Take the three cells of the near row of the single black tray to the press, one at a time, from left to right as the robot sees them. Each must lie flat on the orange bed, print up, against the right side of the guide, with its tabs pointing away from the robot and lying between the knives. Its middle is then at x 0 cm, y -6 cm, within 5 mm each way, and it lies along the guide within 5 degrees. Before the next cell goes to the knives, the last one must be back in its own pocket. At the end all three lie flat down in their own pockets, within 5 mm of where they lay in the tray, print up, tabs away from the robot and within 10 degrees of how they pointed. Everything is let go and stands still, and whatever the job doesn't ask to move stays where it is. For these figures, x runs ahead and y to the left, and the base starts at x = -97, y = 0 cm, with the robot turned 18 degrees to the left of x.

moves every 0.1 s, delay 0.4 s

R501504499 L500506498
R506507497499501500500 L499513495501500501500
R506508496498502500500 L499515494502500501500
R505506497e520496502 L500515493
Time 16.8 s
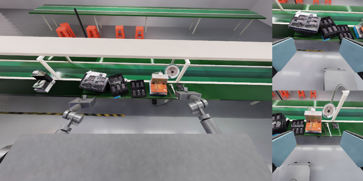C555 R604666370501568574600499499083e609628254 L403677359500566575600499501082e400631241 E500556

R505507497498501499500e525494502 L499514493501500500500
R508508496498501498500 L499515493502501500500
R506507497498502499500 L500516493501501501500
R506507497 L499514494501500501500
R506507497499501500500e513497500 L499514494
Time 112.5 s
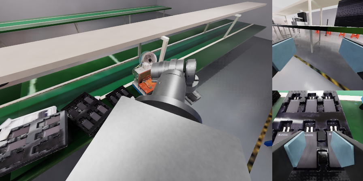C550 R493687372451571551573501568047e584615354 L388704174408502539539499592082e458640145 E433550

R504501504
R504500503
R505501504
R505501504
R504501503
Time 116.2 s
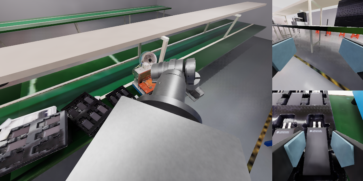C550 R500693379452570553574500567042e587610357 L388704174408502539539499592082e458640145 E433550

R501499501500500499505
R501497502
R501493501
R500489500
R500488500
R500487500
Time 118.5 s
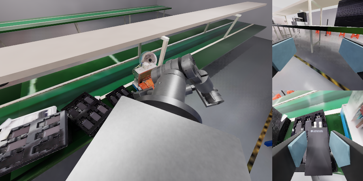C550 R504662383440563549576526560041e606598338 L388704174408502539539499592082e458640145 E433550

R505494503e502497495
hold
hold
hold
hold
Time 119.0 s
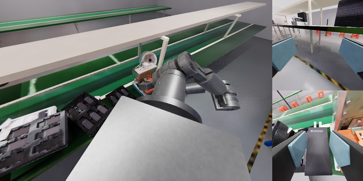C550 R511647389438556555576527559041e614589328 L388704174408502539539499592082e458640145 E433550

R509507507500500496500e501496505
R534521526500501489500e505486514
R560530547501502482500e507475521
R573525559502504480500e506471525
R568511558502505484500e504473523
R545502540502503490500e502482515
R516500516501501496500e500493506
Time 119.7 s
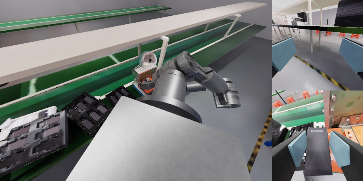C550 R526655400448564556580515558041e615584332 L388704174408502539539499592082e458640145 E433550

R502500502
hold
hold
hold
R499505501
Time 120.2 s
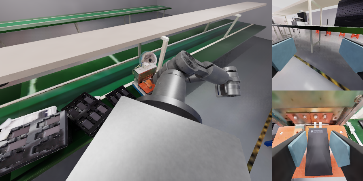C550 R546658417462571560584500554041e616575339 L388704174408502539539499592082e458640145 E433550

R499510501
R499506501
R499506501
R499508501500499499500
R499506501
R499506501
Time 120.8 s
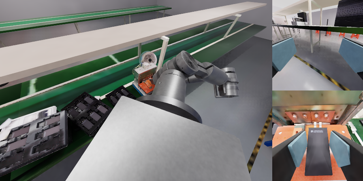C550 R545660418462571560584500554041e616577339 L388704174408502539539499592082e458640145 E433550

R499507501
R498507501
R499504500
R499503501
R498504502
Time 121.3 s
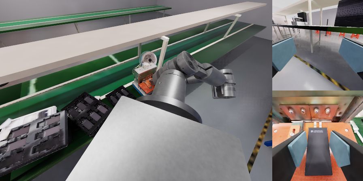C550 R545664418462571559584499555041e615580340 L388704174408502539539499592082e458640145 E433550

R497503503
R498502502
R498501502
R498501503
R498501503
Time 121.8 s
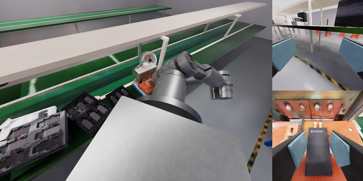C550 R544666418462571559584499555041e614582341 L388704174408502539539499592082e458640145 E433550

R498501503
R499500502
R499500502
hold
R499500502
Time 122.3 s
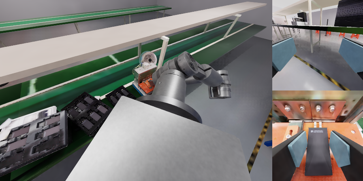C550 R543666420462571559583499555041e614583342 L388704174408502539539499592082e458640145 E433550

R499500502
R499500502
R498501502
R498501502
R499500502
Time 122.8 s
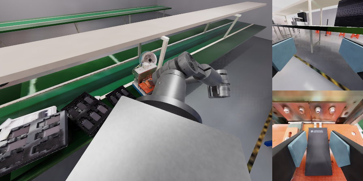C550 R542666421462571559583499555041e613583343 L388704174408502539539499592082e458640145 E433550

R499500502
R499500502
hold
hold
hold
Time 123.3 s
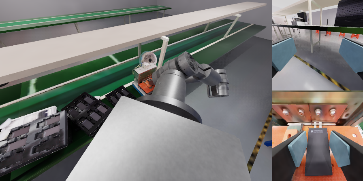C550 R542666422462571559583499555041e613583345 L388704174408502539539499592082e458640145 E433550

hold
R499501501
R498501502501500500500
R498501502
R498502502501499501500
R499501501501499501514
R500501500500500500506
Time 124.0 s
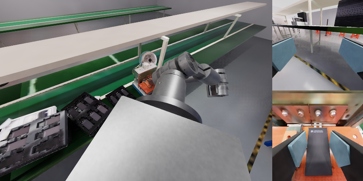C550 R541666423462571560584499555041e612583345 L388704174408502539539499592082e458640145 E433550

hold
hold
hold
hold
hold
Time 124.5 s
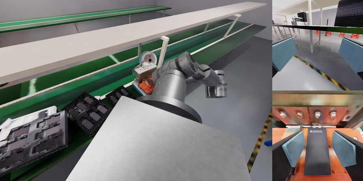C550 R541667423461570560583499556048e612584345 L388704174408502539539499592082e458640145 E433550

R501495501499500500500
R501491501497500501500
R500494501498500501472
R501499500500500500472
R500500500500500500487
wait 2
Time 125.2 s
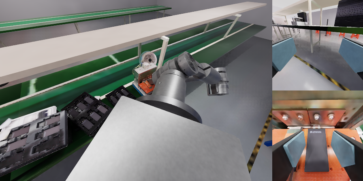C550 R541665424461571558583500556034e613581346 L388704174408502539539499592082e458640145 E433550

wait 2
R501503500
R502505500
R501504500
R500502500
R500502500
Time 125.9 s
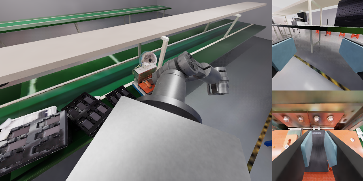C550 R541665424460571558583501556022e613581347 L388704174408502539539499592082e458640145 E433550

R500502500
R500502500
hold
R497501499
R494501497
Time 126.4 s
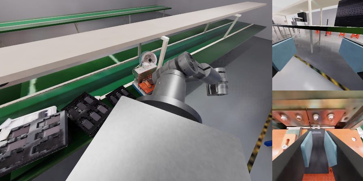C550 R541666424460571558583501555022e612582346 L388704174408502539539499592082e458640145 E433550

R493500497
R494500497
R495500497
R495500497
R495501497
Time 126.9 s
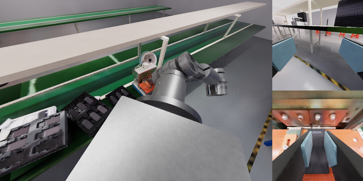C550 R539666423460571559583500556022e612583347 L388704174408502539539499592082e458640145 E433550

R496501498
R496500498
R496500498
R497501498
R501496500
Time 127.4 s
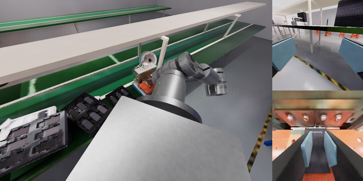C550 R538666423461571559583499556022e612583347 L388704174408502539539499592082e458640145 E433550

R505491502
R503494501
hold
hold
hold
